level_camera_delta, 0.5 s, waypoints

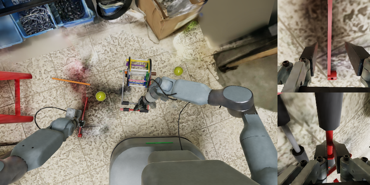R 63 1040 -68, -53 69 -49, -5 -60 -80, 10. L -290 1043 -138, 0 100 -2, 98 0 -20, 43. Camera 1105, 9 100 5, 100 -9 0

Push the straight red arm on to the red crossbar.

R500500500500500500490 L485519433474500505483
